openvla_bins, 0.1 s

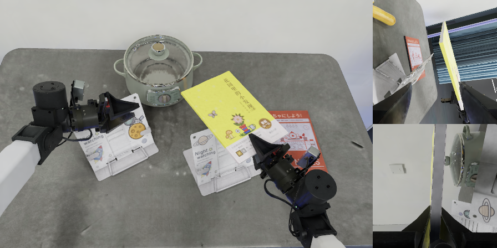R 160 35 689, -54 -73 43, -8 55 83, 6. L -133 -32 694, 89 -16 43, 35 -36 -87, 54. Camera 847, 5 -52 -85

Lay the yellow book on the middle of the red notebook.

136 127 130 125 132 132 0 127 128 129 130 124 135 160
